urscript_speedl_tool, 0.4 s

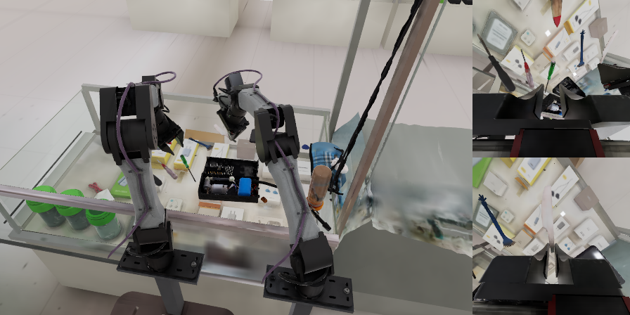R -13 757 904, -27 87 42, 83 -1 56, 11. L -195 692 768, 9 93 36, 72 -31 62, 35. Camera 774, 0 69 72, 100 0 0

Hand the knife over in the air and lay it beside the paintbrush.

speedl(in_tool([0.026, -0.086, -0.027, 0.38, 0.10, 0.27]), a=5) # right
rq_move(255) # right
speedl(in_tool([0.102, 0.082, -0.012, -0.68, -0.05, 0.03]), a=5) # left
rq_move(140) # left
